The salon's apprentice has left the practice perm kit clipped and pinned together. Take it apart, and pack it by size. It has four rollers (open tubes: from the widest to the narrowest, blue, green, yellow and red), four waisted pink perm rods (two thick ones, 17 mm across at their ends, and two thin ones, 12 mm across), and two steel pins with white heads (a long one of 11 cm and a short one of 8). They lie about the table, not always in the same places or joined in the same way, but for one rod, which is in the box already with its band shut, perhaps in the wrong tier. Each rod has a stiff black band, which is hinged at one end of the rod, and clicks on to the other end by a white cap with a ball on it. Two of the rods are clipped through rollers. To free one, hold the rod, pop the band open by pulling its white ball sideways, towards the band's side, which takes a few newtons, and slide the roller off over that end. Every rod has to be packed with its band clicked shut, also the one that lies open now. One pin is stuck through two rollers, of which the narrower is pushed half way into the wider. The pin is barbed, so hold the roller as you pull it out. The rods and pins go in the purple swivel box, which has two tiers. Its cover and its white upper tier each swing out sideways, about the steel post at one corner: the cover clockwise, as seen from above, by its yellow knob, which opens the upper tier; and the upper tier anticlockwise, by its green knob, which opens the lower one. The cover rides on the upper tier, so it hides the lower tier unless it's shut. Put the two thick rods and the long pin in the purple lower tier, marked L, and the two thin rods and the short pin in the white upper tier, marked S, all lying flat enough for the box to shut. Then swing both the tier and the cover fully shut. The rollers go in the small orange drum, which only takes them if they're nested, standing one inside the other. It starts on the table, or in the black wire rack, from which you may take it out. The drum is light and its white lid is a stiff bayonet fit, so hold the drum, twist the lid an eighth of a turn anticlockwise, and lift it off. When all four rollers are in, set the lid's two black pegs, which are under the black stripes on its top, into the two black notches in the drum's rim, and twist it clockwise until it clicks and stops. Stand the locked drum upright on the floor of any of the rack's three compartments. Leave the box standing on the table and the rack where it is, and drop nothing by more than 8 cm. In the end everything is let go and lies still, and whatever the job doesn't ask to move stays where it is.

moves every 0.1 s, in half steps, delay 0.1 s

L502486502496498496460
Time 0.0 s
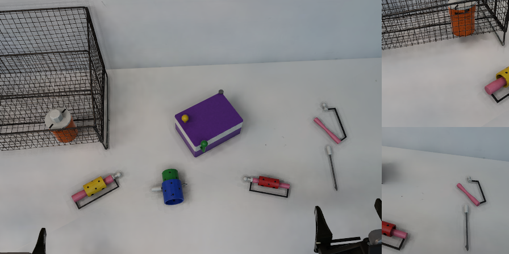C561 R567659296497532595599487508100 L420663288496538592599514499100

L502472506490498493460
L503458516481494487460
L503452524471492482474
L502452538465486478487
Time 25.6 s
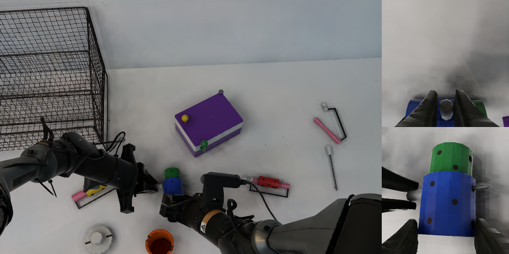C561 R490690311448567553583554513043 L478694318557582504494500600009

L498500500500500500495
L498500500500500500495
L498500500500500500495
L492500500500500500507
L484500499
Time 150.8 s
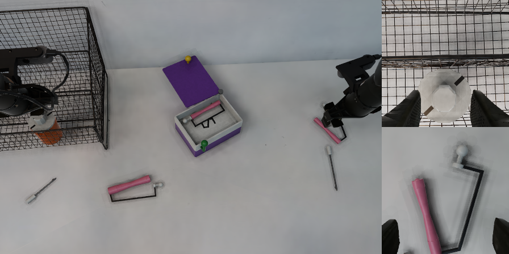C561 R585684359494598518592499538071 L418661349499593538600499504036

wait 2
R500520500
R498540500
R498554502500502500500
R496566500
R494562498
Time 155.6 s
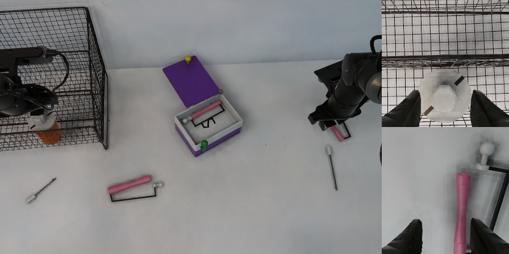C561 R581689358512599503592488537036 L418661349499593538600499504036

R504494508
R504494508
R504494508
R504494508
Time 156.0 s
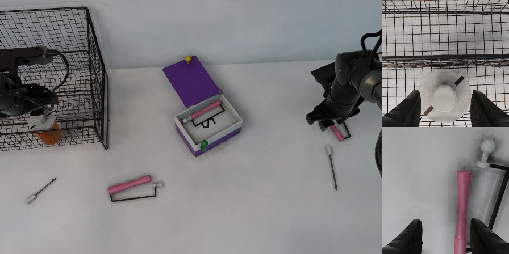C561 R581689358514599503592486537036 L418661349499593538600499504036

R502494508
R502496506
R500498504
hold
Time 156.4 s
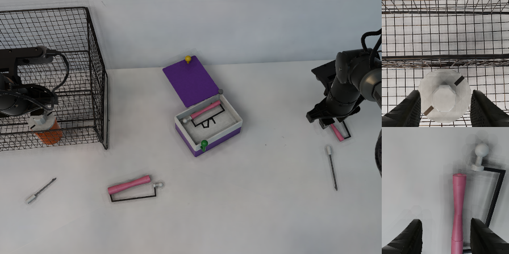C561 R582688359514599504592485536036 L418661349499593538600499504036

hold
hold
R508498498504502508519
R514494499507504516519
R526488499515506525509
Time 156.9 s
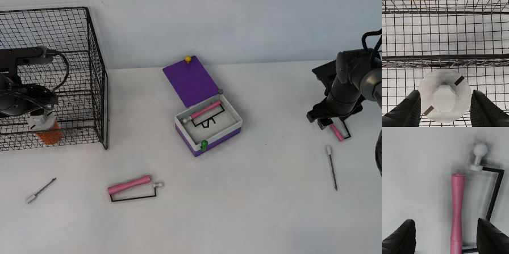C561 R583689358512599504593487535054 L418661349499593538600499504036

R534480502524510529500
R534474506527510525500
R530474508525508519500
R516480507517504513500
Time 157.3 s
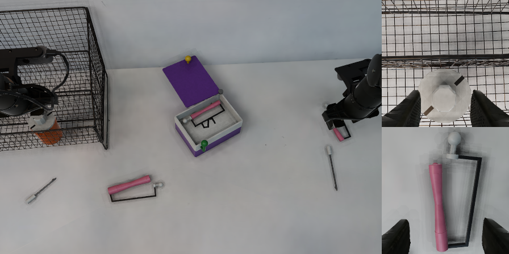C561 R589686358498599514596498528055 L418661349499593538600499504036

R506486506512502507500
R500490504508500502500
R500492504
R500492504
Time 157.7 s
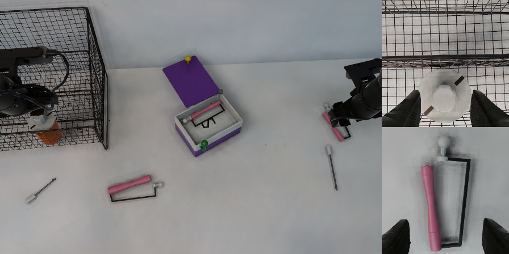C561 R589686358496599516596499528055 L418661349499593538600499504036

R500492502
R500494502
R500496502
hold
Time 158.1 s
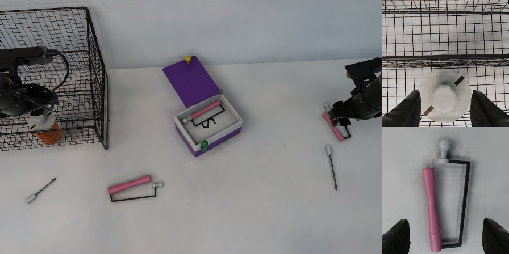C561 R589685358496598519596499528055 L418661349499593538600499504036

hold
hold
R500518504
R497536510
R495550514
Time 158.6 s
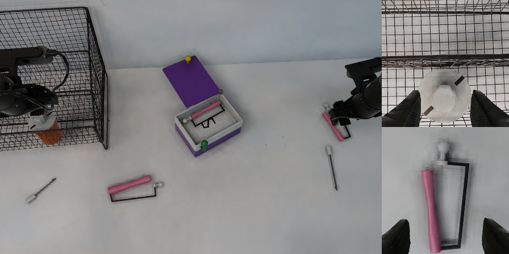C561 R589685359496598520596498528055 L418661349499593538600499504036

R493562514
R491556510
R492548508
R492532504
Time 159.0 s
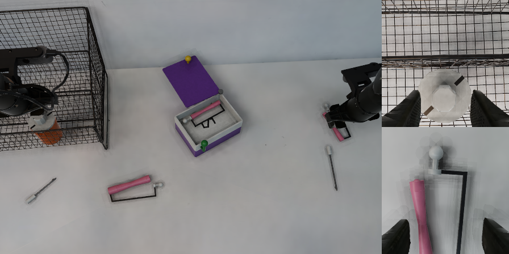C561 R590693361496598520596498526055 L418661349499593538600499504036

R492520502
R492514500496498502492
R492514498496498502492
R492512500496498500485
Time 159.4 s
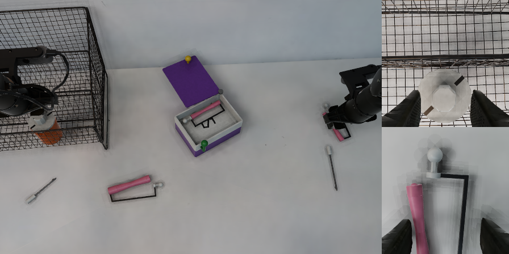C561 R590694361496598520596498527048 L418661349499593538600499504036

R492512500496498500485
R494508500498498500485
R496504500498500500485
R498502500498500500485
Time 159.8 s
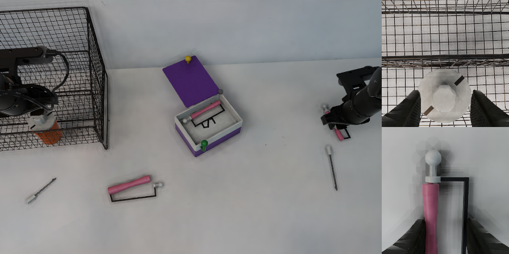C561 R589695361496598519596499527029 L418661349499593538600499504036

R500502500498500500485
R500502498500500500492
R500500498500500500492
R500502496500500500492
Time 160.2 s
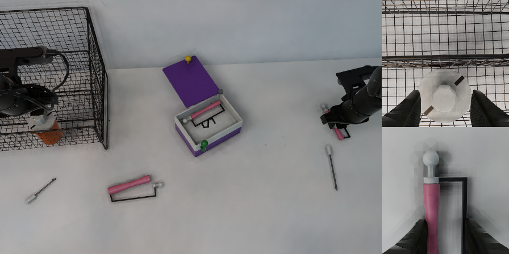C561 R589695362495598519596499528028 L418661349499593538600499504036

hold
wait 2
R500478498 L493490488504508502488
R500454498 L485478475506518506488
R496436498500496500490 L471480446507538514494
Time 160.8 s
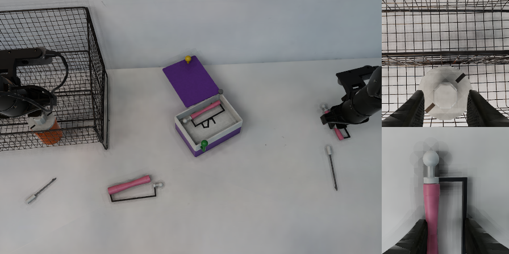C561 R589694361495598519596499528028 L417660347499593538600500501025

R492424504502494500490 L462486428507554518500
R479436515504484498490 L459526412499566520500
R465454520506474496490 L459560406493570520500
R441466523508456494490 L469594404485568513500
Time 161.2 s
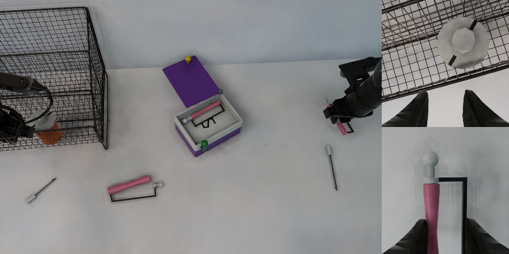C561 R586687361494598518594500533028 L410662332503593536595509469025

R423466526510444495490 L477614405480564507500
R396458528512428493490 L488608417480552501500
R378452532516416493490 L496600430480542495500
R362448527518408495490 L501578450484528493500
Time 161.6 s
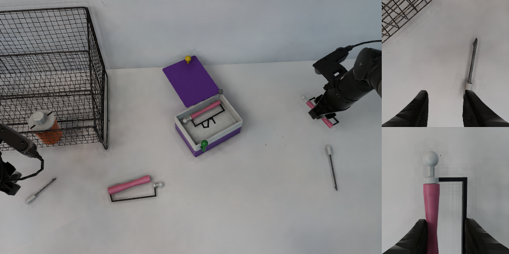C561 R574684364492598519580495560028 L407677318511596524581506441025

R357446520520404495490 L502560462488520493500
R353446510520404495490 L503536480492510496500
R352448502522404495490 L502520492496504496500
R352454492522404495490 L502512500
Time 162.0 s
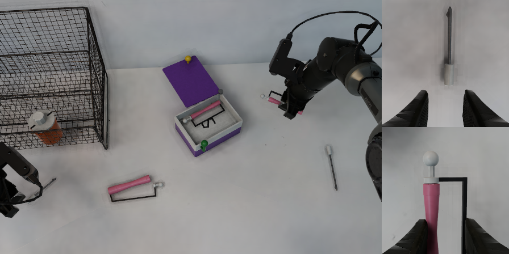C561 R551679366484596521538486592028 L407685312516597517574499432025

R353458484522404497490 L502508500
R361468477518408497490 L502508500
R369480473516414499490 L500508500
R389494470512426499490 L500506500
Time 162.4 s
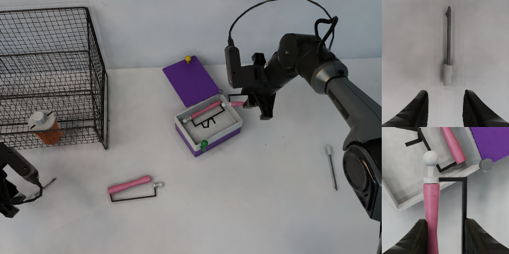C561 R528674364475595521486475596028 L408686311517597516574499433025

R408504469508438498490 L500504500
R433504476506454500490
R451504483504466500490
R470498492502482502490
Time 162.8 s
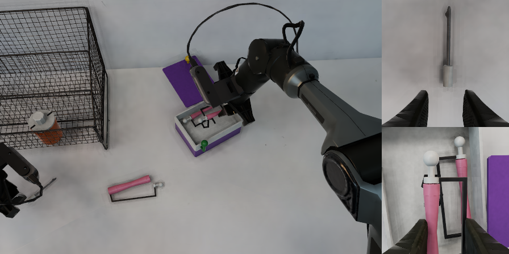C561 R513676358470594515453472584028 L408686312517597516574498433025

R484494497500490502490
R492492500
R494492502
R494492502
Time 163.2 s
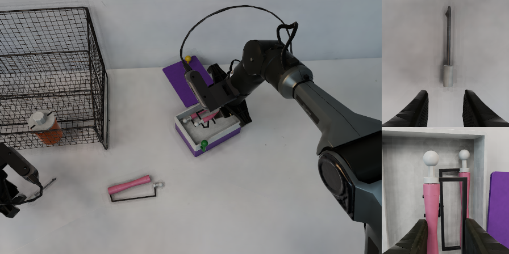C561 R512676358470594514450472582028 L408686312517597516574498433025

R492492502
R494492500
R496496500
hold
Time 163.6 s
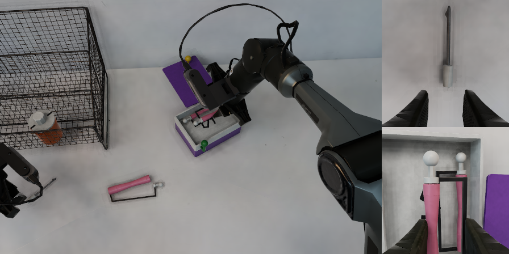C561 R511675358469594514450471582028 L408686311517597516574498433025

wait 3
R498510496496500500490
R496518494492498500490
R496528494492498500490
R498534496494498500490
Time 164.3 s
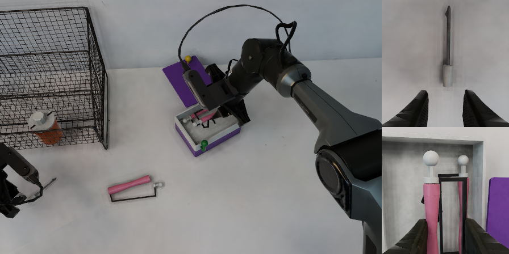C561 R511678358469594511449474582028 L408686311517597516574498433025

R498536498
R500536500
R502538500
R502538502
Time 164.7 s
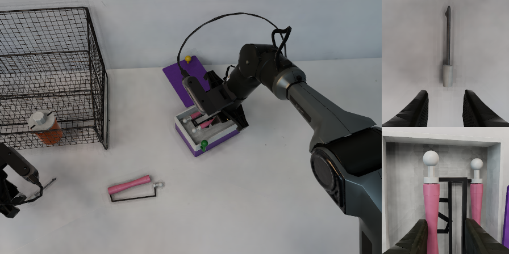C561 R511683357469595508448476582028 L408686311517597516574498433025

R502526502
R502516502
R502508502
R502504502
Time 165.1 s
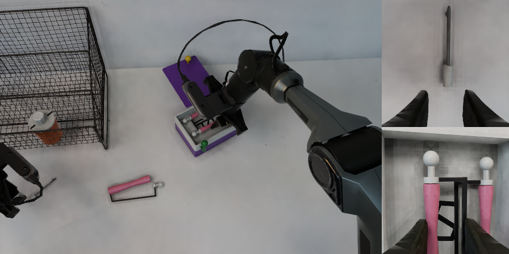C561 R511685357469595508448476582028 L408686311517597516574498433025

R502506502
R502506502
R502504502
hold
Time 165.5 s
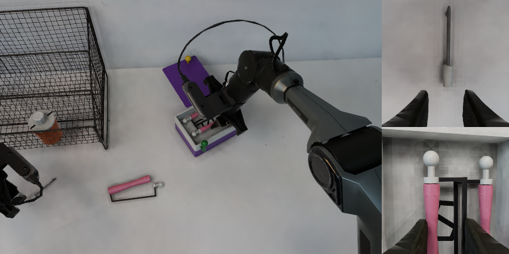C561 R511686357469595508449476582028 L408686311517597516574498433025

hold
hold
hold
R500500500500500500514 L506518504500502500500
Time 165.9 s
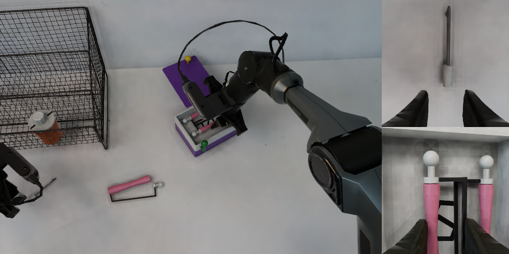C561 R511686357469595509449475582028 L408686311517597516574498433025

R500500500500500500506 L509536511500506500500
R502484498 L511548513500506500500
R502466496 L513550515500508502500
R502452496 L513542511
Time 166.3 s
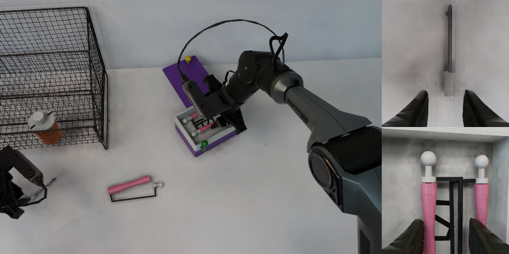C561 R510685357468594509449475582034 L408693313518597515573498431025

R502440500 L512534509
R502448502 L508520506
R502464502 L506508504
R502476502 L506502502
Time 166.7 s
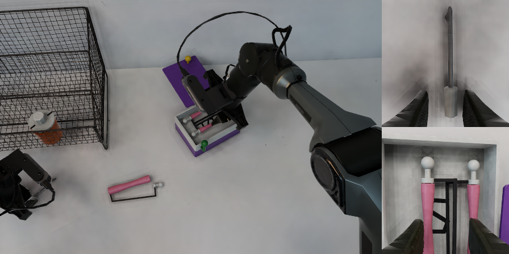C561 R510680357468594508449475582034 L409697314517597515572498431025

R504480502 L506500500
R502482502 L506500500500502500492
R502484502 L506500500500502498492
R500490502 L504500500500500500487
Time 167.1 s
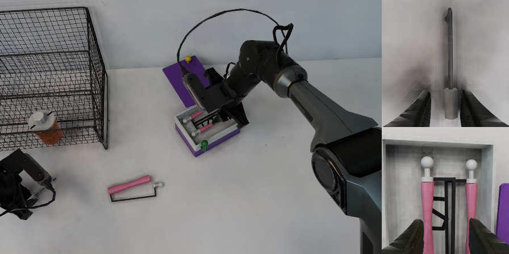C561 R510679357468594509449475582034 L409697314517597515572498430017

R500494500 L502500500500500500489
L502500500500500500492
L500500500500500500494
L500500500500500500495
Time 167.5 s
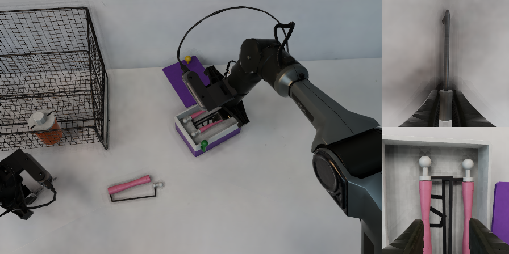C561 R511678357468594509449475582034 L410697314517597515571498430008

L500500498500500500495
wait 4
R508488494500510500500 L500476500
R519474487498522500500 L500450500
R536452472498544502500 L504434506
R550436459496562502500 L507428512500502500493
R565424443498580506500 L527440525500506502493
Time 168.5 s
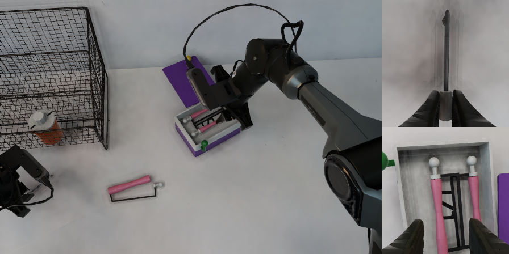C561 R515670352471595512465477591034 L410690315517597516572499430008

R578420434499592510500 L544452536500510504493
R584430424499600516500 L580446538502514506493
R587438417501602518500 L610436536504518506493
R583458414503596522500 L635420519508518508493
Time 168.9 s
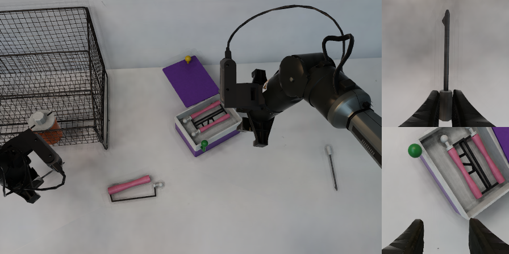C561 R527656337475593526517478596034 L422683320516598515566501425008

R579470416505590524500 L648412504510518509493
R568486430505578524500 L652410500512514507493
R555492441505566522500 L652412506512512505493
R540498458505550518500 L653424530514510503493
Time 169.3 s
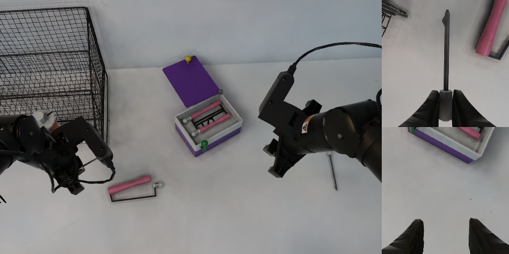C561 R539652323479590537560482578034 L448670321514597518556508418008

R530502472505536514500 L653438552514508503493
R517504489506520508500 L652468572510504501493
R508502500504510504500 L650490582508502500493
R504502508 L646516582506500500493
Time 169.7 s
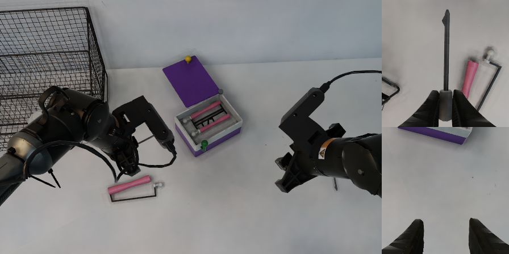C561 R542652318480589541572485568034 L475664331514596523552513415008

R502502508 L644532582506500500493
R502502508 L632548573506500498493
R502502508 L619556564
R502502508 L590550549
